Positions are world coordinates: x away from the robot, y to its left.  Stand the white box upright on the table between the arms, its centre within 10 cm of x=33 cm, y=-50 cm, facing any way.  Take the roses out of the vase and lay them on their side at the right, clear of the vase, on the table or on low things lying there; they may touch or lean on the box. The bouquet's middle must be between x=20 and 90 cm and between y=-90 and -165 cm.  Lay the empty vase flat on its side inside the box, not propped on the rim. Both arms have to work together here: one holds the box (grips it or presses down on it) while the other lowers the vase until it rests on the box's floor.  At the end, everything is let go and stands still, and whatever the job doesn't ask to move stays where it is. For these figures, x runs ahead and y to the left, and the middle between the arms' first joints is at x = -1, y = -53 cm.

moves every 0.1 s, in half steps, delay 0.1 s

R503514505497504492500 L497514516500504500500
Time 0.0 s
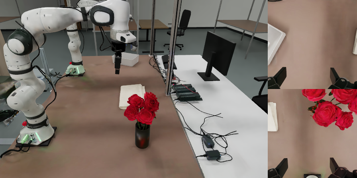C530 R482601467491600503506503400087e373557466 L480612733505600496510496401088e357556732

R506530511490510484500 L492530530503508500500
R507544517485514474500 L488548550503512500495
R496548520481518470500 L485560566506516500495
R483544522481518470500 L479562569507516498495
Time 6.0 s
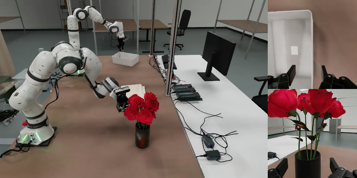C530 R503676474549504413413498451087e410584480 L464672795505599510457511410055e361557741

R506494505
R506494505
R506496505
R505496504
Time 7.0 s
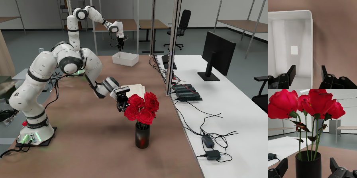C530 R504675474549502413413499451087e411585481 L463672795505599510457511410055e361557741

R538504453 L501578508
R538508451 L505600512
R538510453 L510608516
R536510452 L514612517
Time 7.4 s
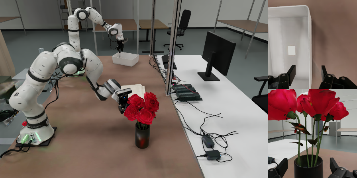C530 R508675467548500412412499452087e412586479 L461683796505599510457511410055e364559743

R535508451 L517606517
R530508460 L517586514
R529506461 L518574513
R529506464 L518562510
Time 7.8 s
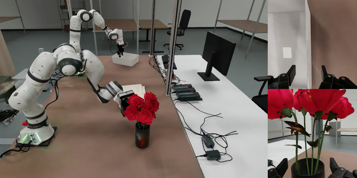C530 R512675461548500412412500452087e412586477 L461694797504599511456511411055e371562745

R527506466 L519554509
R522506472 L518542507
R521506476503498505500 L519540506
R520506480503498505500 L519536506
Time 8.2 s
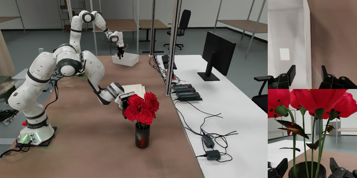C530 R515675456548500412412501452087e413586475 L461701798504599511456512411055e375564746

R519506482503498505500 L519536506
R519506482503498505500 L519536506
R520506480503498505500 L519538506
R518506479503498505500 L520538504
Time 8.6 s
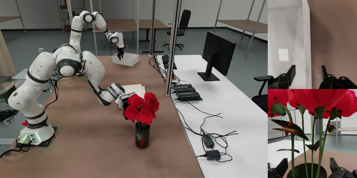C530 R516675454548500412412501452087e413586474 L461703798504599511456512411055e376565747

R519506482503498505500 L520534504
R515506486502498507500e504504480 L521528503
R512506492500498506500e503504481 L521522503
R511506496502498507500 L521518503
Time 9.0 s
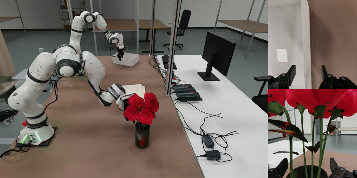C530 R517675452548500412412501452087e413586473 L461706799504599511456512411055e378566747

R508506499503500505500 L521518503
R507504501 L521518503
R506502500 L520518501
R505504497 L517516502
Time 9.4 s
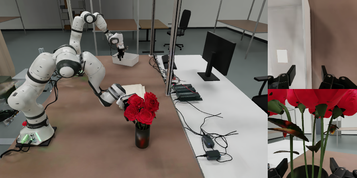C530 R517675452548500412412501452087e413587473 L462706799504599511456512411055e378566748

R505504497 L516512500
R505504497 L513510501
R505504497 L511508499
R505504497 L510506498
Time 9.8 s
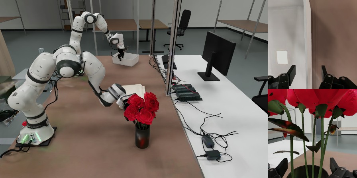C530 R517675452548500412412501452087e413587473 L463707799504599511457511411055e379567748

R505504497 L510506498
R505504497 L507506498
R504502498 L506506500
R503502500 L506506500
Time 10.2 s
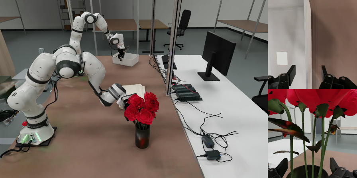C530 R518675451548502412412500452087e413587472 L463707799505599510457511411055e380567748

L506504500
R502502504 L506504500
R502502504 L506504500
R502502504 L506504500
L506504500
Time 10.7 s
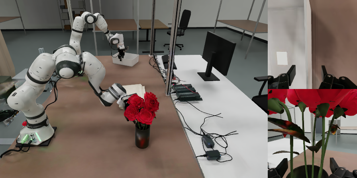C530 R518675451548502412412500452087e414587471 L463707799505599510457511410055e380567748

L503504500
L503504500
hold
hold
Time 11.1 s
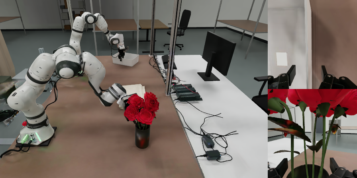C530 R518676451548502412412500452087e414587471 L464708799505599510457511410055e380568748

hold
hold
R500500500500498500460 L500498500500500500460
R498500499500498500460 L500500500500500500460
R498500499500500500460 L500500500500500500460
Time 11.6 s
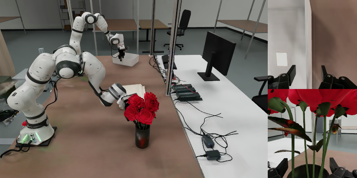C530 R518676452548502412412500452079e414587471 L464708799505599510457511410046e380568748

R497498497498500499460 L498500499500500500462
R497498497498500499460 L498500499500500500478
R497500497498500499460 L498500499500500500485
R497500497498500499460
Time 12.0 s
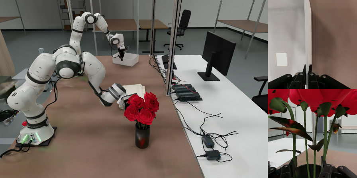C530 R518676452549502413413500451054e414587471 L464708799505599510457511410004e380568748

R497500497500500500460
R497500497
R497500497
R497500497
R497500497
R495500496
R497480497 L498470499500504500497
R497458497 L497440497500508500497
R498438496 L489410470500522500497
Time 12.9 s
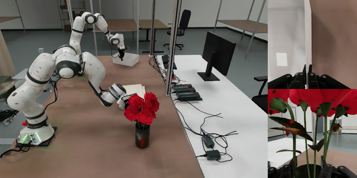C530 R519676452549502413413500451054e413586471 L464708799505599510456511411004e380567748

R498418496 L482384442500534500497
R495410496 L472394417500540500497
R491412498 L459418401502542501497
R484426497 L453448408502538501497
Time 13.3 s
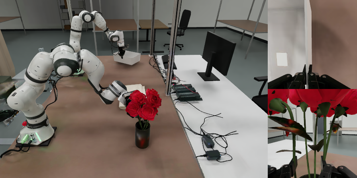C530 R521668452549502413413499451053e411583471 L465697792507599508443510418004e373563745

R480430496 L449468410504538501496
R477434496 L452476413504540501497
R477438496 L458476423506538500497
R477436496 L462472422507540498497
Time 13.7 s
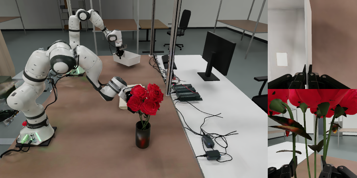C530 R522658452550501413413499450053e407579470 L460695776507600504427508433004e365559740

R476434495 L463470417505540497496
R476436495 L465468424505538497496
R476436495 L465468422507538495497
R474434496 L466470417507540495497
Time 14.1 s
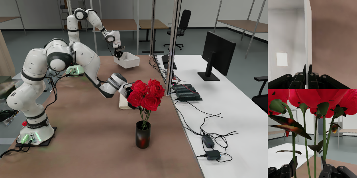C530 R522651452550501413413500450053e404576470 L457694763507600503415508448004e360557737

R474438496 L468470421505538494497
R474434496 L468472419504538495496
R476428495 L467472416504540495496
R474436493 L471472421504536495496
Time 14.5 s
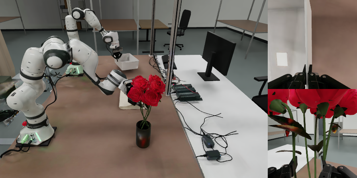C530 R523645452550501413413500450053e401573470 L454694752508600502407508464004e356556735

R474438493 L472472417502538494496
R474436496 L473472413502538494496
R474442496 L475472420501536496496
R474438496 L474474414500536494496
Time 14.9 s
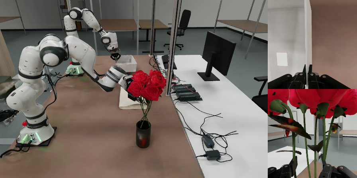C530 R523637452550501413413500450053e397570470 L451694740508600502402508483004e352555732

R476436495 L476474412500538494496
R477442493 L477474419500534494497
R483442483507504501490 L477474416500536494496
R490444472513504501490 L478474412500538494496
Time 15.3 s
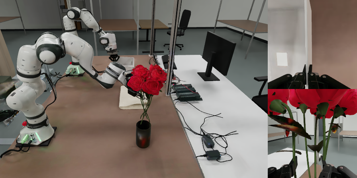C530 R523629451550501413413499450053e394568470 L448693727508600500400508502004e350554730

R492448469514504499490 L479476421500536494497
R504458453523504498490 L479476418500536494496
R513470440530504497490 L479476415500538494496
R516480439530504497490 L481476422500534494496
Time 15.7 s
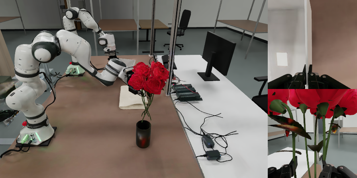C530 R525624447550506413413503450053e391566468 L446693714508600498403508521004e349554729

R521492431534504495490 L479476421500534494496
R525504426536504495490 L478478422500534494496
R526510427536504495490 L478478422500536494496
R529516424539504492490 L476478418500536494496
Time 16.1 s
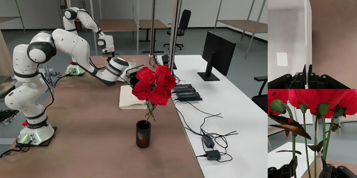C530 R530625436550518415413512452053e389565464 L444693702507600496408508539004e348554727

R532522424542504491490 L476480415500538494496
R532526433539506492490 L477480419497536495496
R535538435542506491490 L476482418497536495496
R540550439545506491490 L476484415498538496496
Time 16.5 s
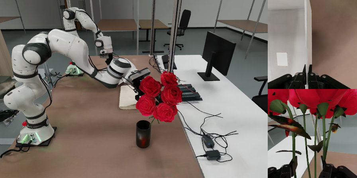C530 R534628424550532420414522455053e390565460 L440693690507600494418509556004e348554726

R539552449542506491490 L478484422498534496496
R541560450542506491490 L477486416498536496496
R539568455542506491490 L477488411497538497496
R536566462539506492490 L480490419498536499496
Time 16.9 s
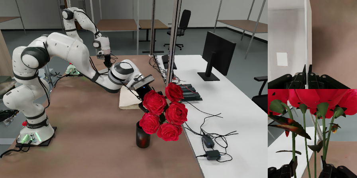C530 R538636415551545427414532460053e392568454 L435693678507600493430510571004e347554724

R532572467540506490490 L480492416498536499496
R529580472542506491490 L479496415498536499496
R528578477540506490490 L477496416498534499496
R524584481540506490490 L474498417498534499496
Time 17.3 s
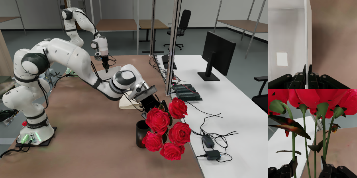C530 R542647409552556436415540467053e396572448 L431693667506599492445510583004e348554722

R523588486540506490490e531536471 L474496417497534500496
R522592487543506490490e532540469 L474496417497536500496
R522594490540508490490 L476496415498536499496
R521592492539508492490 L474496414498536499496
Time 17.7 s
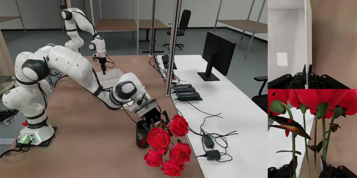C530 R543661406553566447416548475053e399577442 L426693656504599490461510592004e350555720

R522594493539508492490 L473498413500536500496
R521594494536508492490 L474508417500536500496
R522594493533508492490 L476518421500536500496
R520584496529508491490 L481522433500532500496
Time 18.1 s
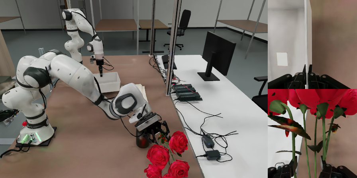C530 R544676404554573458417553484053e403583437 L420694644502599489479511597004e353556717

R518580500525506493490 L494536452501524498496
R517570502519506493490 L505544470501516496496
R517560502514506493490 L512546484501510496496
R517550502510506495490 L512540489501508496496
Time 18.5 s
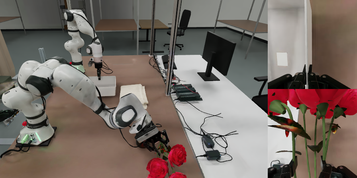C530 R545690404555576466417555491053e406591432 L417701637499599488490512599004e359558713

R517540502507506495490 L512530492503506497496
R516530503504506495490 L515520495502504494496
R516524503502506494490 L517514496502504494496
R516516503501506496490 L517508499502502494496
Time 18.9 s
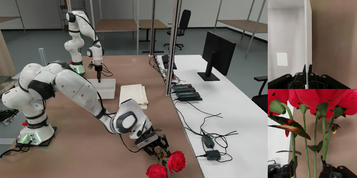C530 R545696403555577467417556492053e408594430 L417706637498599488492512599004e363560711

R516514503501506496490 L517506499
R516514503501504496490 L514506499
R516516503501504496490 L514510499
R516516503501504496490 L513512501
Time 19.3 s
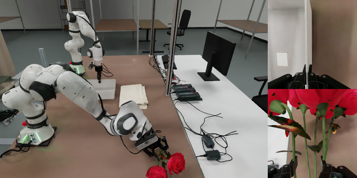C530 R545699403555577467417556493053e409596430 L417707637499599488493512599004e365561710

R516512503501504496490 L511510499
R516506503501506496490 L511508499
R514500505501506496490 L511506499
R513498503501506496490 L511506499
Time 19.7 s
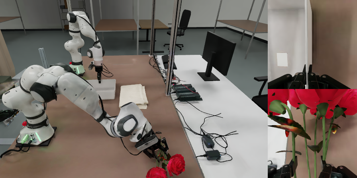C530 R545701403555577468417556493053e410597430 L417708637499599488493512599004e365561710

R513498503501504496490 L511506499
R513500503501504496490 L511506499
R511500502501504496490 L511506499
R510500504501504496490 L508506499
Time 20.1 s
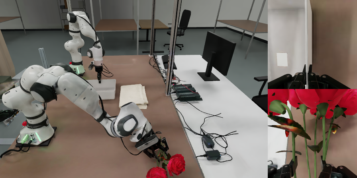C530 R545701403555577468417556493053e410597430 L418708637500599488493512599004e365561710

R510500504501504496490 L504506501
R512500505501506496490 L503506503
R512500505501506496490 L502506501
R512500505501506496490 L500506503
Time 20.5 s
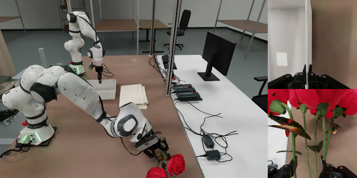C530 R545701403555577468418556493053e410597430 L419708636501599489493511599004e365561710

R510500504500504497490 L500506503
R511500502 L500506503
R511500502 L500506503
R511500502 L500506503
R511500502 L500506503
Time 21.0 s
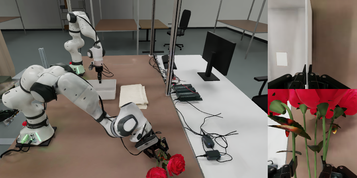C530 R545701403555577468418556493053e410597430 L419708636501599489493511599004e365561710

R511500502 L500506503
R510500504 L500506503
R507500504 L500506503
R504500501 L500506503
